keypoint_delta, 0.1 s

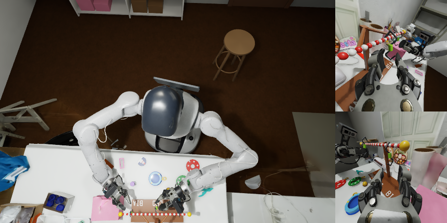R -224 1135 -166, 70 -20 -69, -69 6 -72, 41. L -49 1100 -155, -86 1 -52, -50 -31 81, 26. Camera 1340, 0 95 32, 100 0 0

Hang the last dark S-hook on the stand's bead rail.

R500500500503499503497500497 L495500497512505478486489521
